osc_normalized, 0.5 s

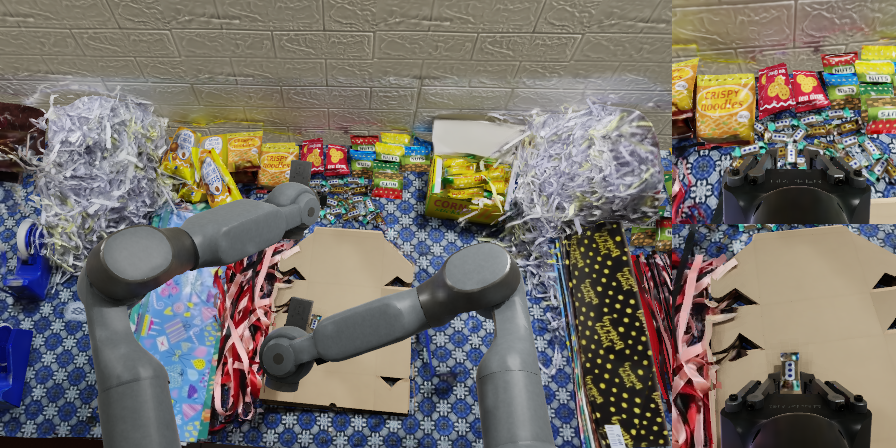R 386 62 56, 40 -12 -91, -26 -97 1, 23. L 702 59 100, 56 -10 -82, -17 -99 0, 32. Camera 59 -3 1262, 43 1 -90, -2 -100 -2

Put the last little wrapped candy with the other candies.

[0.005, 0.006, 0.100, 0.003, -0.003, 0.001, 0.60, 0.003, -0.006, 0.009, 0.000, 0.000, 0.000, 0.37]
